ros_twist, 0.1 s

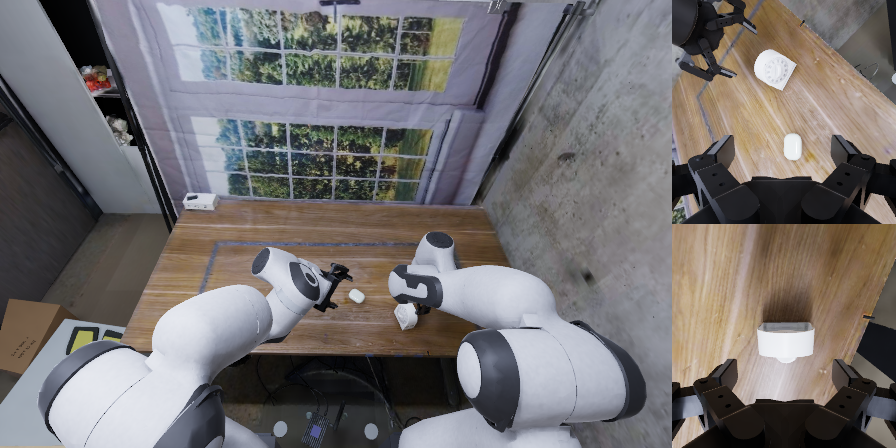R 422 -265 145, 1 0 -100, -96 -27 -1, 85. L 400 -25 233, 18 -63 -75, -65 50 -57, 85. Camera -87 29 1090, 67 -3 -74, -1 -100 3

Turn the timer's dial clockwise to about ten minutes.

right_twist: {linear: {x: 0.000, y: 0.000, z: 0.000}, angular: {x: 0.00, y: 0.00, z: 0.00}}
right_gripper: {position: 0.085}
left_twist: {linear: {x: 0.000, y: 0.000, z: 0.000}, angular: {x: 0.00, y: 0.00, z: 0.00}}
left_gripper: {position: 0.085}
